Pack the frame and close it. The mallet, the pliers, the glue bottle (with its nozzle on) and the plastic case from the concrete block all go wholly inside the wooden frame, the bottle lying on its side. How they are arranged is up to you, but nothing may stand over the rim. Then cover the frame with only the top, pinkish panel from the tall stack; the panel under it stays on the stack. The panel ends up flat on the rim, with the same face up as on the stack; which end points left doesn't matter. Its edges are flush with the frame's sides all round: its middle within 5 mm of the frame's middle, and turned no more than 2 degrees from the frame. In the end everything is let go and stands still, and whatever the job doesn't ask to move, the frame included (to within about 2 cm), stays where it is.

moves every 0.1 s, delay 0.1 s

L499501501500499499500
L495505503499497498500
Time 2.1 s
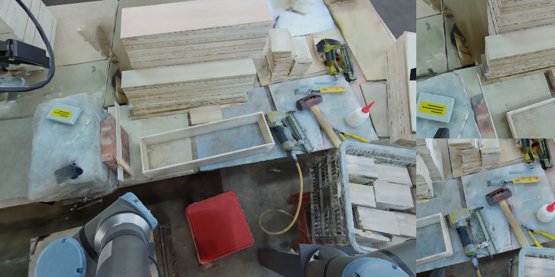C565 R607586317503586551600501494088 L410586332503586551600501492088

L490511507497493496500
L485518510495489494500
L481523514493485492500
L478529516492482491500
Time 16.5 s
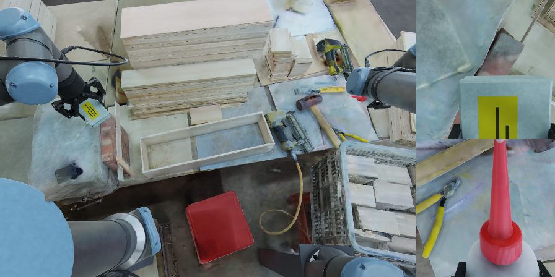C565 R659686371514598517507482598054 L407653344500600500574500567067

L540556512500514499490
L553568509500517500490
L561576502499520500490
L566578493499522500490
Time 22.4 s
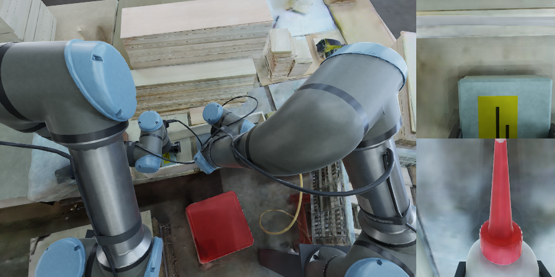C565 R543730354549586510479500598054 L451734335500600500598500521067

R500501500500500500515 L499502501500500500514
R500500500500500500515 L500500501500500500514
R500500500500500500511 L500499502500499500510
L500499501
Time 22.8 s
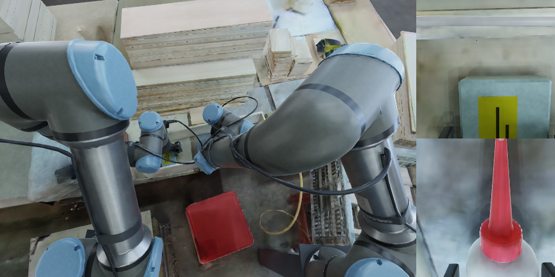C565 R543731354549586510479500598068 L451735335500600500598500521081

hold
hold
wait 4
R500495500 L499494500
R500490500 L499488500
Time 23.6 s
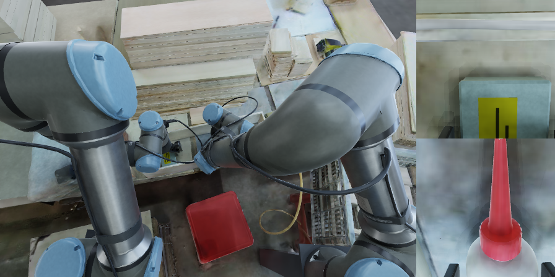C565 R543730354549586510479500598068 L451735335500600500598500521081

R500486500 L500484500
R500487500 L500484500
R500487500 L500484500
R500487500 L500484499
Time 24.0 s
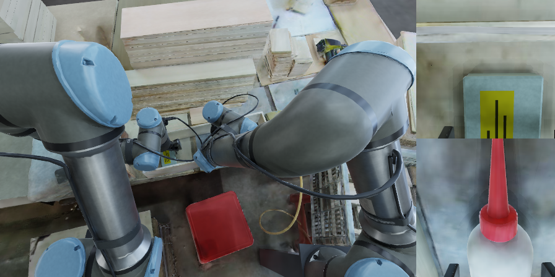C565 R543726355549586510479500598068 L451728335500600500598500521081

R501486500 L500484500
R501486499 L500484499
R501486499 L500483500
R500487500 L500484499
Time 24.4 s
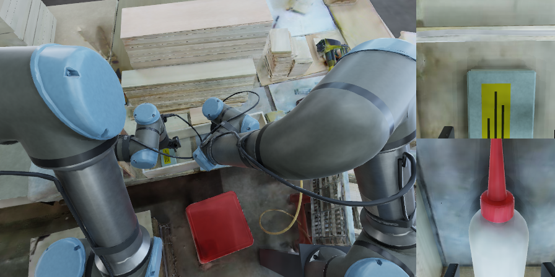C565 R543722354549586510479500598068 L451723335500600500598500521081

R500487500 L500484500
R500487500 L500484500
R500485500500500500492 L500488500500500500507
R500484500500500500492 L500492500500500500507
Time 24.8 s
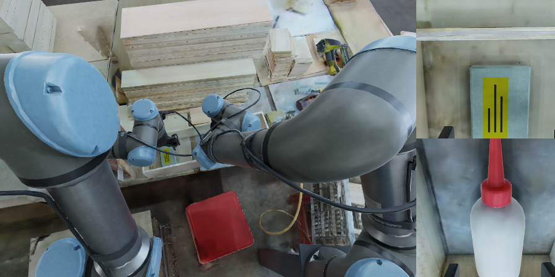C565 R543716354549586510479500598068 L451717335500600500598500521081

R500482500500500500492 L500496500500501500506
R500486500 L500497500
R502488501502507503500 L500496500
R503489501503513505500 L500495500
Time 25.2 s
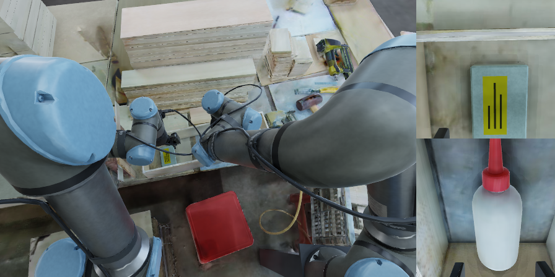C565 R543712354549587510480500598060 L451716335500600500598500521088

R503491501502512505500 L500496500
R504493502502510504500 L500496500
R506494502502511504500 L500496500
R507493503503513505500 L500495500
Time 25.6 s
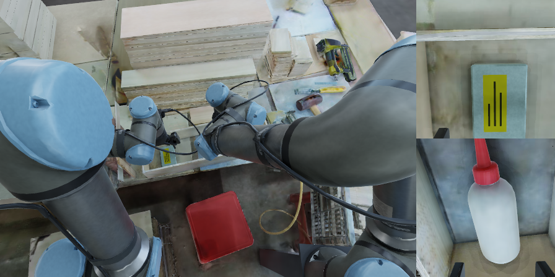C565 R545709355545589506496496600060 L451714335500600500598500521088

R506494502502511504500 L500496500
R506495503502510504500 L500496500
R506495502501510504500 L500496501
R505496502501509504500 L500497501
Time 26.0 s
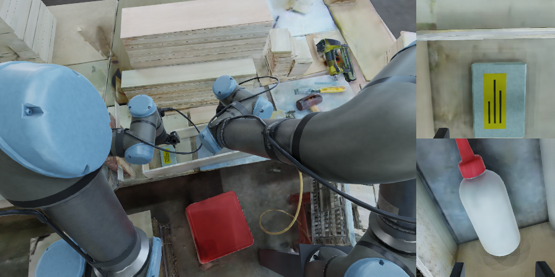C565 R547707356542591502508494599060 L451713335500600500598500521088

R505496502501508503500 L500497501
R505497502502507502500 L500497500
R504496502502507502500 L500497500
R503497502501506502500 L500498500
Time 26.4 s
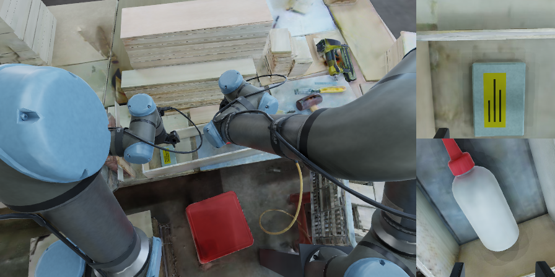C565 R549706356538592500519492598060 L451711335500600500598500521088

R504498501501506503500 L500498500
R503498502501505502500
R503498501501504502500
R502498501500503501500 L500499500
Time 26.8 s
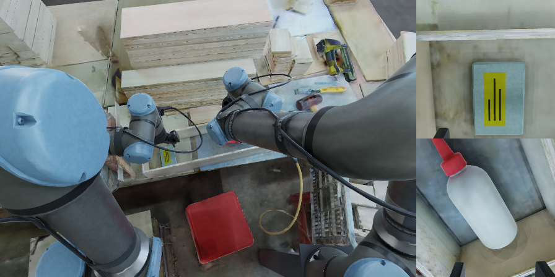C565 R550706357536593499525491596060 L451711335500600500598500521088

R503499500500504502500 L500499500
R503498500501504501500 L500498501
R503498501501504502500
R503498501501503501500 L500498501
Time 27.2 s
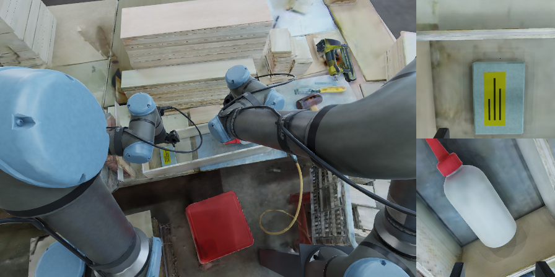C565 R551705357534594498530491595060 L451710335500600500598500521088

R503499501501504502500
R502498501501504501500 L500498500
R503498501501504502500
R503498501500504501500 L500498500
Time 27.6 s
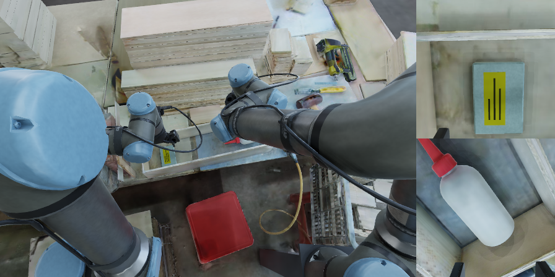C565 R551705357533594498534490594060 L451710335500600500598500521088

R503498501500504502500
R502499500500503501500
hold
hold
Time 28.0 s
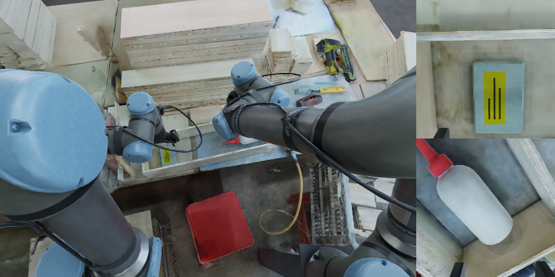C565 R552705358531595497538491592060 L451709335500600500598500521088

hold
hold
L497495503
L490484511501500499500
L479465522503501499500
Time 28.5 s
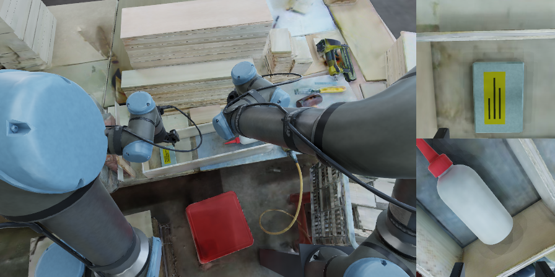C565 R552704358531595497538491592060 L451708335500600500598500520088

L467446531505503498500
L456428533506504498500
L447414530507504498500
L441402521508504499500
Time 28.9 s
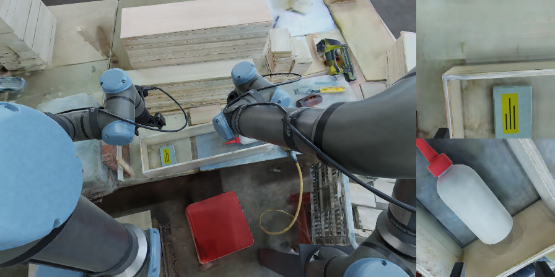C565 R552704358531595497538491592060 L436684347503600506599496516088

L439393510509505501500
L441390496509505502500
L448393483509505502500
L457402472508505503500
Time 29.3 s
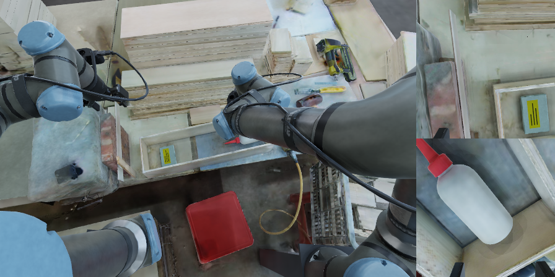C565 R552704358531595497538491592060 L417650349503599516599496510088

L468414466507504503500
L478428466505504504500
L486447471504502503500
L493468481503502502500
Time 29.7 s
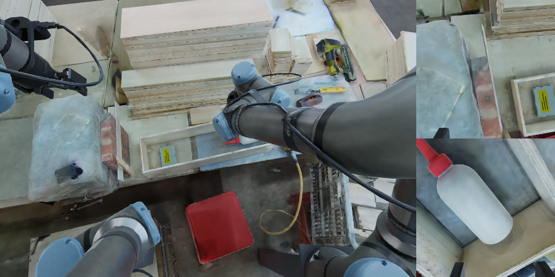C565 R552704358531595497538491592060 L406617336499597524600500504088

L497487491
L499497498
hold
hold
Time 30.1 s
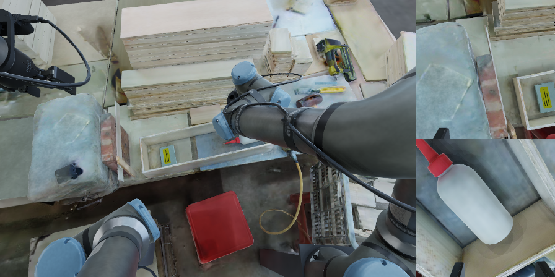C565 R552704358531595497538491592060 L405614334499597526600500503088

hold
R506501505500503501500
R523504518501510504500
R549509536502519507500
R576513549504528510500
R598516555505533512500
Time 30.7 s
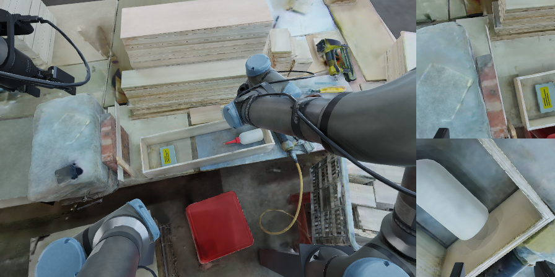C565 R564706366525597494552492585060 L405614334499597526600500503088

R615516553506536513500
R624516545507535513500
R620513533507532511500
R601511521507526508500
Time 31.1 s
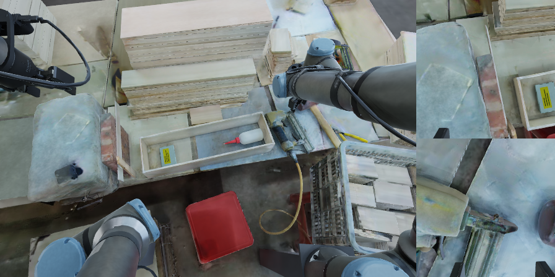C565 R605711383506600495584497554060 L405614334499597526600500503088

R566507511504517505500
R530504503502507502500
R507501501
hold
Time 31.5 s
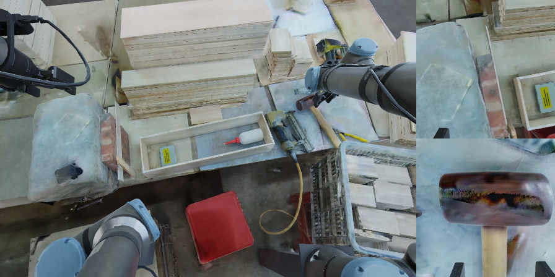C565 R627713387500600500593500536060 L405614334499597526600500503088

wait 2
R498506501
R498512502
R498516502
R499516502
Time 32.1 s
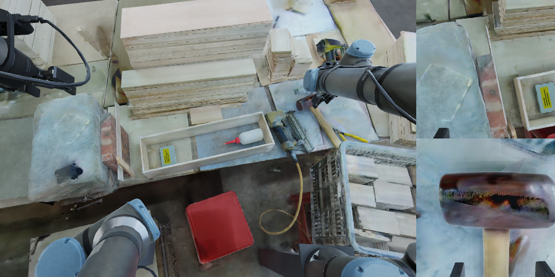C565 R627716387500600500593500537060 L405614334499597526600500503088

R499516501
R499517501
R499517500
R499516500
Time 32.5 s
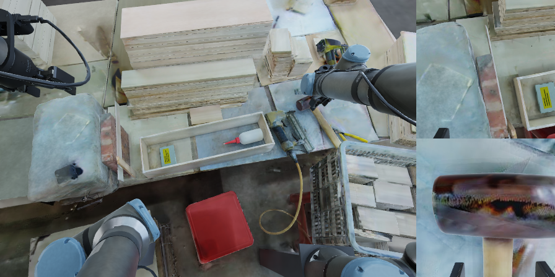C565 R626722387500600500593500537060 L405614334499597526600500503088

R499516500
R500516500
R500515500
R500512500
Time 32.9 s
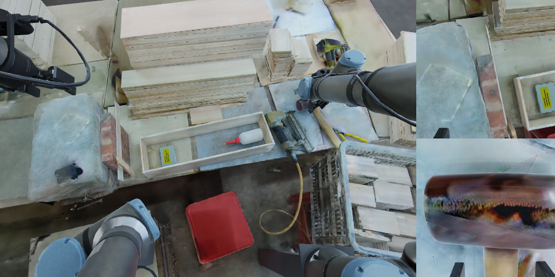C565 R626727387500600500593500537060 L405614334499597526600500503088

R500507500500500500460
R500504500500500500460
R500501500500500500460
R500501500500500500460
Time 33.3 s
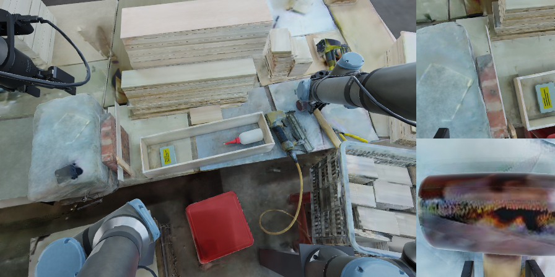C565 R626729387500600500593500537037 L405614334499597526600500503088

R500501500500500500471
R500501500500500500470
R500501500500500500470
hold
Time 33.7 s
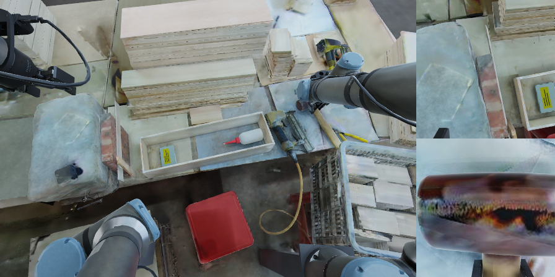C565 R626729387500600500593500537030 L405614334499597526600500503088

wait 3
R499496503
R497491506
R496487509
R497488508
R498487507
R498486506
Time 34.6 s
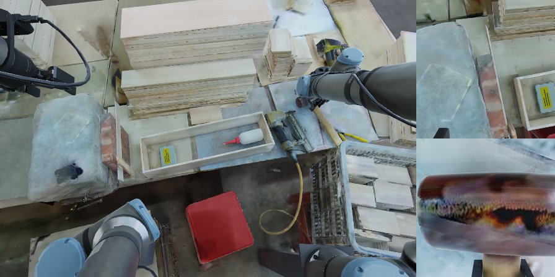C565 R625726390500600500593500537030 L405614334499597526600500503088

R497482507
R498486505
R498486504
R499485503
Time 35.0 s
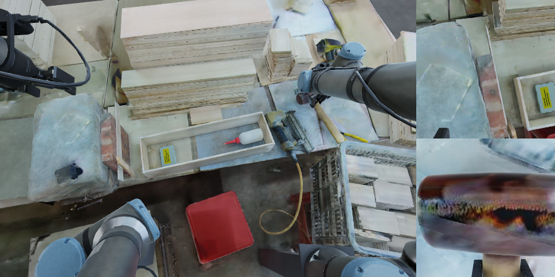C565 R625721391500600500593500537030 L405614334499597526600500503088

R499481503
R499485503
R499491502
R499496502
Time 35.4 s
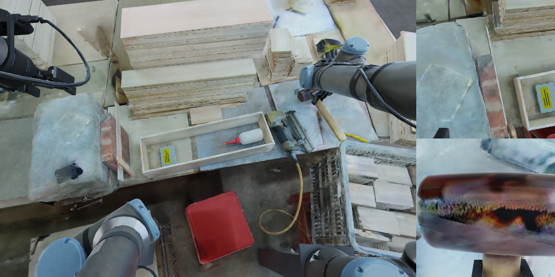C565 R624716392500600500593500537030 L405614334499597526600500503088

R500497501
R500498501
R500498501
R500498501
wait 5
R488496499500497500490
R457484496500489500490
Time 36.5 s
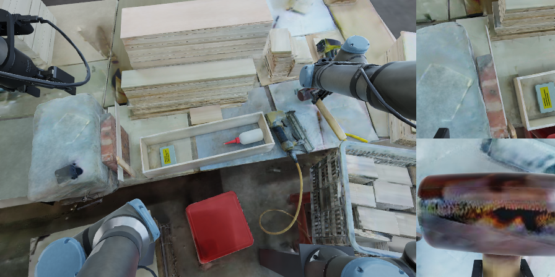C565 R624716392500600500593500537030 L405614334499597526600500503088

R415470488500477500490
R379457475500466500490
R362452458500459500490
R409468468500473500490
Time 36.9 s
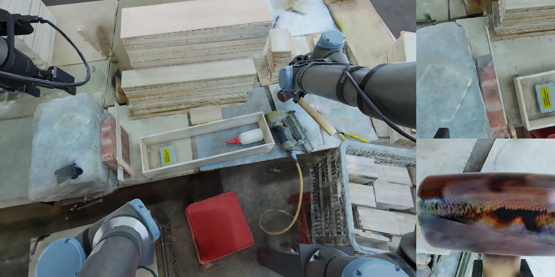C565 R586702385500600500573500568030 L405614334499597526600500503088

R413470458500472500490
R412470447500469500490
R391462426500460500490
R421472436500468500490
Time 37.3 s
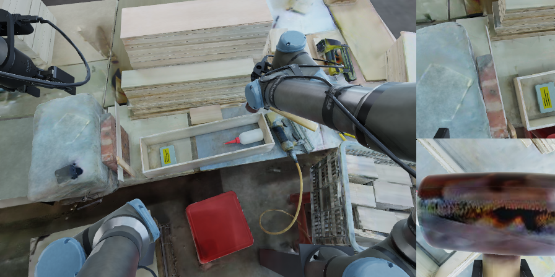C565 R556691370500600500546500589030 L405614334499597526600500503088

R453483456500479499490
R480494480500490499490
R496499495
hold
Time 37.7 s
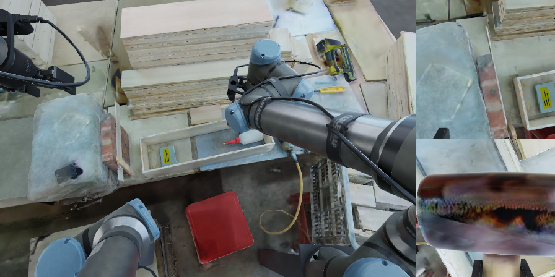C565 R539685356500600500523500597030 L405614334499597526600500503088

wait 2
R486506499500495500490
R450518496500481500490
R405533488500465500490
R378544477500454500490
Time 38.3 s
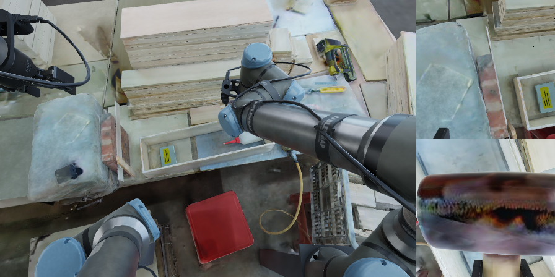C565 R529689355500600500509500600030 L405614334499597526600500503087

R382546468499456500490
R416534471500468500490
R460517484500485500490
R490504495500496500490
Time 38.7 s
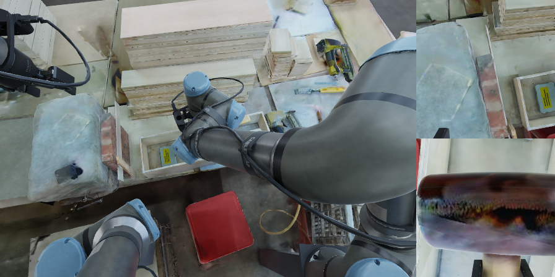C565 R491703346500600500461500592030 L405614334499597526600500503087

hold
hold
hold
hold
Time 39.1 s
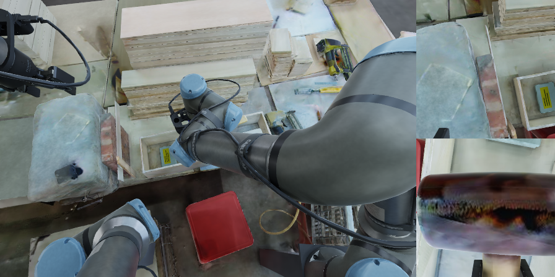C565 R491703346500600500461500592030 L405614334499597526600500503087

R500505500
R500508500
R500513500
R500515500
R500517500
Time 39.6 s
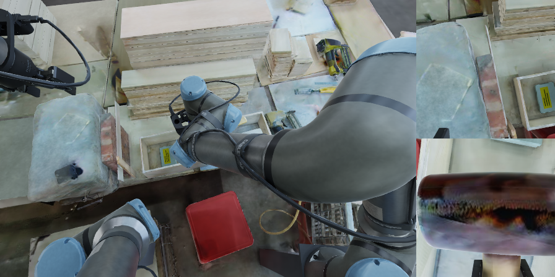C565 R491706346500600500461500592030 L405614334499597526600500503087

R500517500
R500517500
R501517499
R501517499
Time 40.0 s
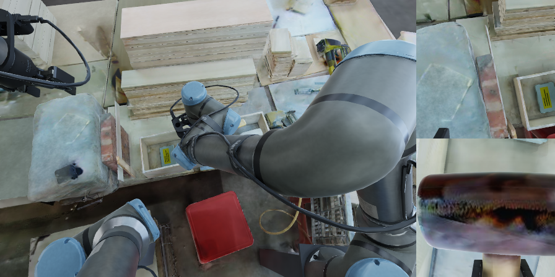C565 R491712346500600500461500592030 L405614334499597526600500503087

R501514499
R500515500
R500515500
R500517500
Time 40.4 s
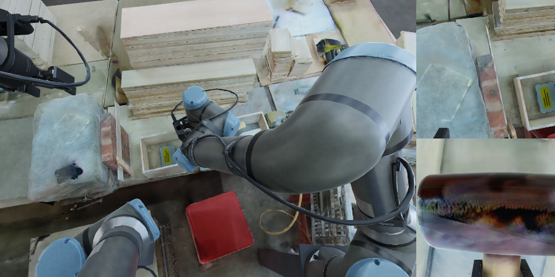C565 R491718346500600500461500592030 L405614334499597526600500503087

R500516500
R500517500
R500517500
R500517500
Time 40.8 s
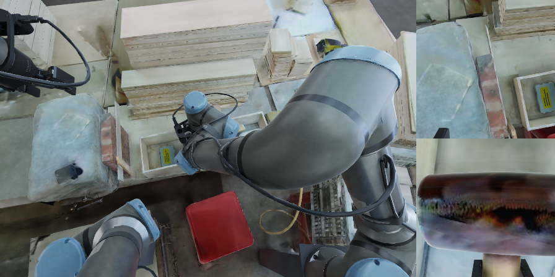C565 R491725346500600500461500592030 L405614334499597526600500503087

R500514500
R499510500
R499506500
R499505500
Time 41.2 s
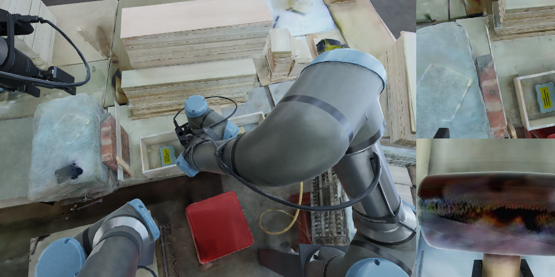C565 R491729346500600500461500592030 L405614334499597526600500503087

R500505500
R500504500500500500514
R499502500500500500514
R499500500500500500514
